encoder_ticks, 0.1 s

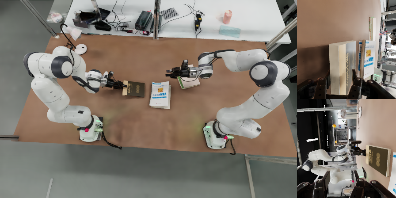R joints -29 30 50 -135 93 115 -69, 402 -103 230, -9 100 0, 1 0 -100, 55. L joints 1 18 -13 -152 -94 126 77, 341 263 59, 2 -87 -49, 1 -49 87, 46. Camera -179 16 1190, 34 2 -94, 5 -100 0
1722,2388,2622,507,3111,3360,1265,55,2060,2257,1898,322,975,3482,2929,46

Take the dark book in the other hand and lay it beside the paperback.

1722,2388,2622,507,3111,3361,1265,55,2060,2294,1902,338,965,3489,2958,50
